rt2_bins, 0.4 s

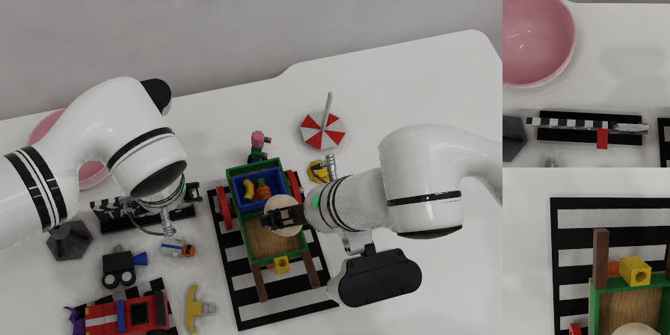R 366 -49 128, 36 19 -91, -6 98 18, 49. L 414 106 145, 26 1 -96, 1 -100 0, 11. Camera 111 68 804, 45 -11 -89, -25 -97 0

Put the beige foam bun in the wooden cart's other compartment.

0 125 137 126 131 129 128 230 128 128 128 128 128 128 207
